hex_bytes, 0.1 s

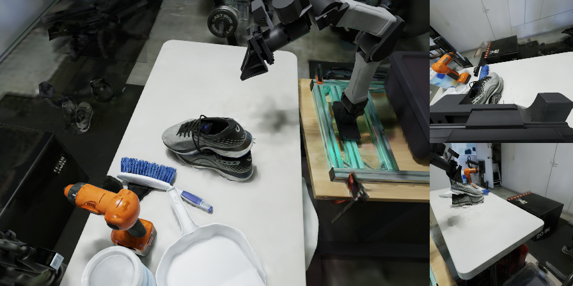R 91 515 614, -83 55 -7, 9 25 96, 50. Camera 768, 1 81 58, 100 -1 0

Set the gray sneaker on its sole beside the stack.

80179E8518167FC82D54E
